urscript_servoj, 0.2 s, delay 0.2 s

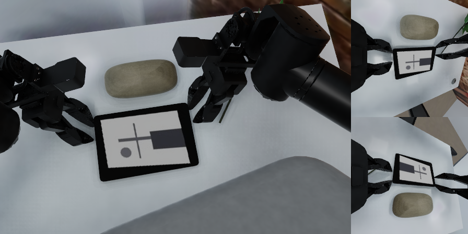R joints -43 -30 58 -91 8 38 80, 393 -53 22, -25 42 -87, 97 16 -20, 30. L joints -28 42 -39 -95 -14 28 -88, 383 178 23, -24 -43 -87, -97 12 20, 31. Camera 144 24 841, 29 -4 -96, -14 -99 0
servoj([-0.7421, -0.5153, 1.0055, -1.5825, 0.1386, 0.6653, 1.3961]) # right
rq_move(171) # right
servoj([-0.4921, 0.7359, -0.6756, -1.6514, -0.2387, 0.4836, -1.5295]) # left
rq_move(171) # left

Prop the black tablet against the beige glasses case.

servoj([-0.7374, -0.5160, 0.9869, -1.5888, 0.1243, 0.6551, 1.3937]) # right
rq_move(172) # right
servoj([-0.5650, 0.7094, -0.7409, -1.5989, -0.1944, 0.4447, -1.5187]) # left
rq_move(172) # left
